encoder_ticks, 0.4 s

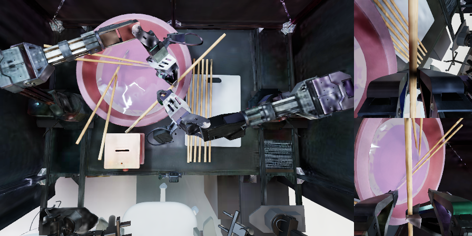R joints 16 8 -4 -47 64 -16, 1 35 266, 52 55 -65, 46 46 76, 50. L joints 25 9 -3 -44 71 -12, 57 -1 249, -50 -50 -71, -49 -51 71, 5. Camera -123 -1 862, 9 -2 -100, 0 -100 2
2229,2137,2004,1517,2772,1864,50,2331,2147,2016,1547,2851,1914,5

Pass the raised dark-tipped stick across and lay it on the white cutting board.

2220,2148,2011,1515,2766,1866,50,2324,2137,2023,1544,2850,1912,0
